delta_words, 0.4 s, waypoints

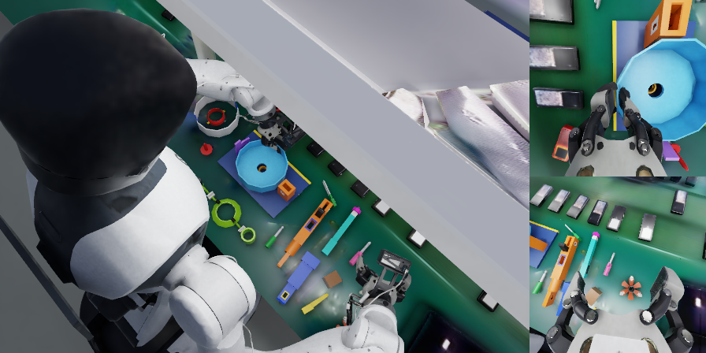R 311 966 106, 34 60 72, 90 0 -43, 120. L 49 1056 489, 34 87 -36, -72 -1 -70, 3. Camera 1131, 0 94 35, 100 0 0

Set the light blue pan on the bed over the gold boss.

L right 3 down 2 away 1 tipnear 1 close 3
